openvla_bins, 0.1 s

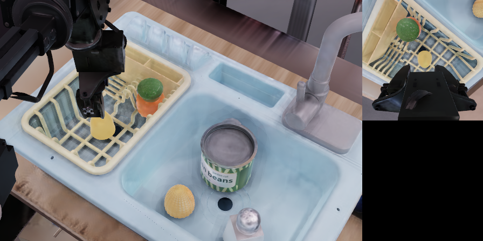R -100 -32 610, 0 60 80, 1 80 -60, 37. Camera 571, 0 -61 -79

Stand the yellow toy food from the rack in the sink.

128 128 128 128 128 128 190
